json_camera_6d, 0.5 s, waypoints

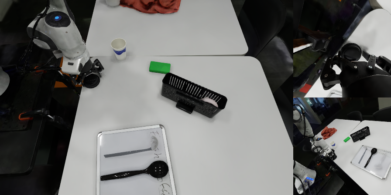R -271 -83 788, 0 46 89, 81 -53 27, 88. Camera 666, -1 -45 -89
{"arm": {"position": [-0.271, -0.083, 0.788], "rotation": [-0.592, -0.717, 0.368, 0.806, -0.526, 0.272], "gripper": 0.088}}

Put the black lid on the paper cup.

{"arm": {"position": [-0.263, -0.090, 0.783], "rotation": [-0.592, -0.717, 0.367, 0.806, -0.533, 0.258], "gripper": 0.088}}
